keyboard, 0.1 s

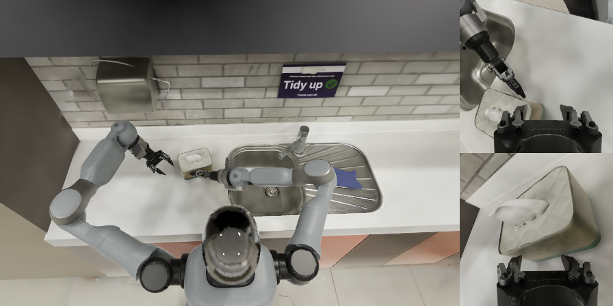R -161 1236 720, -73 57 37, 67 71 24, 70. L -278 1124 680, 49 87 -3, -75 39 -54, 57. Camera 1281, 1 82 57, 100 -1 0

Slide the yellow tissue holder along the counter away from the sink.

R> a5 f2 w10 e2 L> x1
